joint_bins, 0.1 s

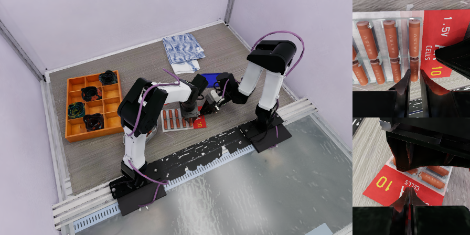R joints 27 100 11 54 -62 -48, 166 -65 21, -7 96 -27, 96 14 24, 0. L joints -64 107 67 -35 -8 -45, 161 -17 25, 21 -17 -96, -30 -95 10, 13. Camera -265 248 873, 47 -21 -86, -42 -91 0

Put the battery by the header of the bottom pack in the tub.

128 128 128 128 128 128 0 128 120 125 128 128 127 0
